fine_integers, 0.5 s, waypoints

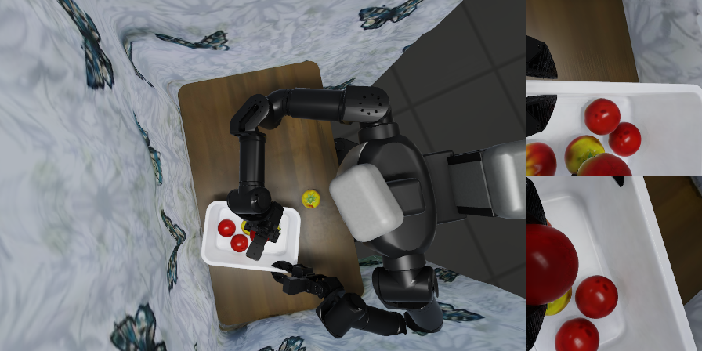R 364 85 161, 21 30 -93, 82 -57 0, 70. L 334 216 168, 64 -19 -74, -29 -96 0, 15. Camera 321 -65 1444, -1 -5 -100, -98 18 0
36436,8514,16119,-26004,-13541,-4898,7027,33379,21558,16770,28073,-4122,10812,1522

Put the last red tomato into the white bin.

36179,13611,5608,-24926,-15068,-4781,6383,33395,21568,16815,28088,-4076,10851,876
